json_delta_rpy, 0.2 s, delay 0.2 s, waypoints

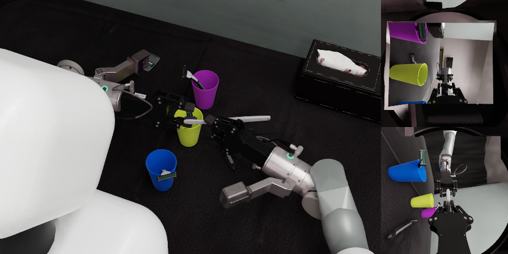R 453 -27 150, 21 97 8, 8 -10 99, 12. L 451 20 154, 17 -98 -8, 12 -6 99, 39. Camera -115 -229 938, 55 24 -80, 39 -92 0

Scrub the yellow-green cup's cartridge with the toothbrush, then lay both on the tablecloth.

{"right": {"position": {"x": 0.8, "y": -0.5, "z": -1.3}, "rotation": {"roll": 1.9, "pitch": 0.1, "yaw": -0.5}, "grip": 0.00}, "left": {"position": {"x": -1.3, "y": -1.4, "z": -0.8}, "rotation": {"roll": 0.2, "pitch": 0.1, "yaw": -0.2}, "grip": 0.00}}
